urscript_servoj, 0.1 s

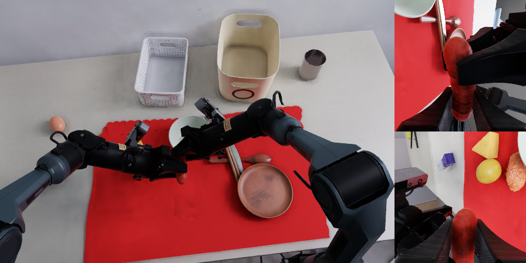R joints 24 106 -61 73 62 -26, 278 -1 168, -10 85 -52, -2 -53 -85, 25. L joints -24 93 -52 -74 60 27, 237 5 173, -6 -85 -52, 1 -52 85, 25. Camera -34 -30 898, 45 -2 -89, -8 -100 -2
servoj([0.4176, 1.8495, -1.0586, 1.2801, 1.0805, -0.4481]) # right
rq_move(190) # right
servoj([-0.4192, 1.6191, -0.9026, -1.3002, 1.0437, 0.4653]) # left
rq_move(191) # left

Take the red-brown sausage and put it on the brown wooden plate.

servoj([0.4181, 1.8474, -1.0573, 1.2792, 1.0628, -0.4501]) # right
rq_move(255) # right
servoj([-0.4188, 1.6207, -0.9024, -1.3016, 1.0444, 0.4655]) # left
rq_move(101) # left
